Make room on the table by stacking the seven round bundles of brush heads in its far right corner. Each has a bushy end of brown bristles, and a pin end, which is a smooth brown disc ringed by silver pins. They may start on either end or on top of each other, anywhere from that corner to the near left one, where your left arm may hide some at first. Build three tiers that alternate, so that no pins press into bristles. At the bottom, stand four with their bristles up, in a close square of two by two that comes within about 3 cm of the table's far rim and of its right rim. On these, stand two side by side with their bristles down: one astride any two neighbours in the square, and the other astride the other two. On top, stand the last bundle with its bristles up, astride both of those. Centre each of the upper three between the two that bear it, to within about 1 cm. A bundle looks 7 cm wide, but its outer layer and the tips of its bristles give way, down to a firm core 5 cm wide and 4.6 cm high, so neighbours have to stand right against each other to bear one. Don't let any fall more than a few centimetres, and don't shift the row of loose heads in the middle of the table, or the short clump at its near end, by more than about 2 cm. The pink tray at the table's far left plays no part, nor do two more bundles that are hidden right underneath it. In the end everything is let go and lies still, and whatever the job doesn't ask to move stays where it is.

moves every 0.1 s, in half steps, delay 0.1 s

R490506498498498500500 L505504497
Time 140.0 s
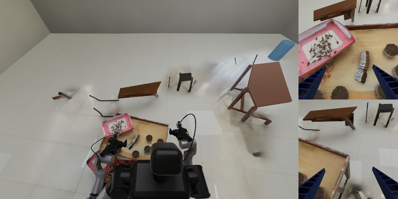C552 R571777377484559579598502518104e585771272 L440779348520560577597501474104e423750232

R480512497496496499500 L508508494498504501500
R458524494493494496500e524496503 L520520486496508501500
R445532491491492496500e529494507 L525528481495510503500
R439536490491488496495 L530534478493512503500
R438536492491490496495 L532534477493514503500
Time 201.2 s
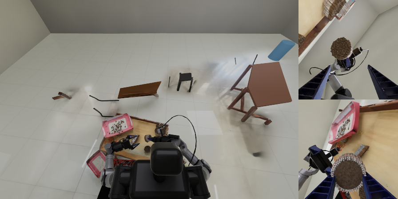C552 R505794355419547536558572539050e608761286 L480790349593497536473426562083e432765271

R531516517501504467490
R531518515499504467490
R531518515500502465490
R530516519500502465490
R529518517499504467490e475492537
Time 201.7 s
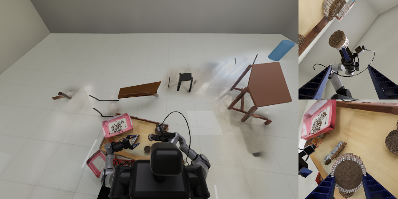C552 R515800360440571538580549535050e606757295 L480790349593497537473426562083e432764271

R531520517499504467490e471492534
R531520515497504467490
R530520519500504465490
R516512512501502480490
R515510508500500484490
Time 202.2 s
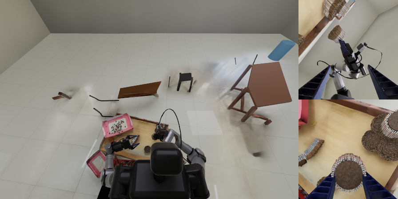C552 R522804364464584539592525531050e599755304 L480790349593497537473426562083e432764271

R522514511499502479490
R518512512499502479490
R511508507499502487490
R509506506500502490490
R511508505500502490490
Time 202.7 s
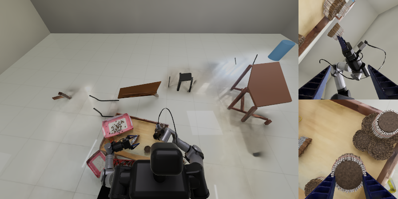C552 R527807366478589539595511529050e595753309 L480790349593497537473426562083e432764271

R509508504500500490490
R509506504500500492490
R507504506500500492490
R507506506500500492490
R505506503500500492490
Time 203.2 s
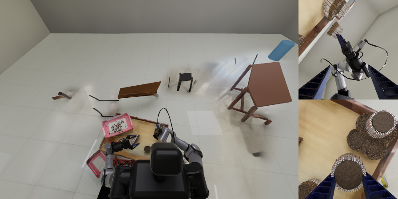C552 R529809368485591539596503529050e593752311 L480790349593497537473426562083e432764271

R507504504500502492490
R503502503
hold
hold
hold
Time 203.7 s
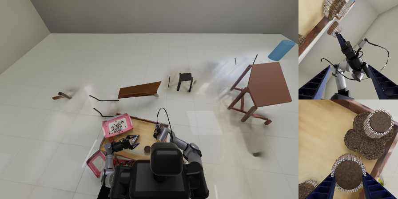C552 R530809368489591539596500528050e591751312 L480790349593497537473426562083e432764271

R504502509 L504502499505502505500
R506504518 L507506496510504511500
R517508535 L512512493516508518500
R523512551 L514516491519510525500
R528512558 L516516491520512527500
R526512555 L517518490522512528500
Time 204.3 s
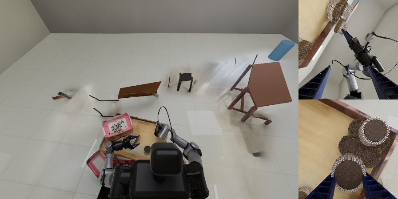C552 R534812377489591539596500528050e591749314 L482793347595509531492414551083e430763271

R525516551 L519518490522512528500
R524522547 L519516488522514528500
R513524525 L517516488524514528500
R504522507 L517518490524512528500
R498514500500498502508 L517518488522512528500
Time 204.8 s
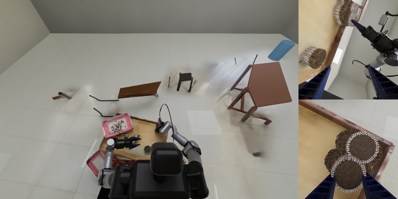C552 R538817386489591540596500528050e590747316 L486798345593528524520407530083e428762269

R500508498 L517516488523512526500
R500504498500500500514 L517516490523512526500
R502502499500500500512 L519516488522512528500
R501488496500500500510 L519514488522514528500
R502472492 L519514488522514528500
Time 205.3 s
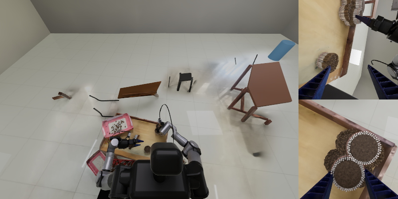C552 R538817386489591539596500528063e590747316 L490802343586546522546411507083e426761266

R504448491500500500512 L517514490523512526500
R505432489500500500510 L517512490519512523500
R501444494501500502505 L512510491513508515500
R511450490501500502507 L514510491516508518500
R523446483500500500507 L515516489521510525500
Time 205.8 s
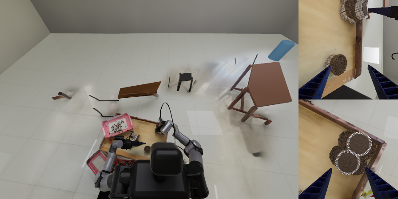C552 R540804382488592539596500528077e595745316 L493806342576560525564424488083e425760264

R533458481502500500506 L519512488523514526500
R541472481 L519514488523514526500
R555492476 L519514488523512526500
R559500477 L520514486523512526500
R561506475 L521512488523514526500
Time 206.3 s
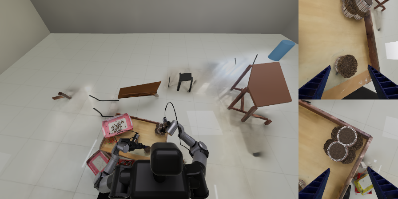C552 R552798377488591539596500528082e606743312 L496810340562572532578448466083e425761261

R561504475 L523512489523514526500
R561504475 L524512487523512526500
R561506475 L524512485521512525500
R536504486 L519506488511508513500
R532502487 L519506490510508511500
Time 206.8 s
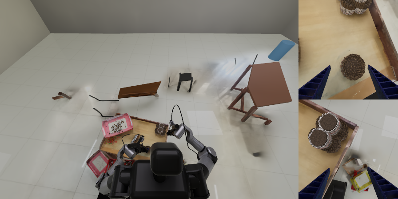C552 R567799371489591539596500527082e618742303 L499814338548578540583474450083e429763259

R536500486 L512510493515508516500
R540504485 L519506488513508513500
R520502492 L512504493506504508500
R516502493 L512502493505504505500
R518500492 L509504496506504508500
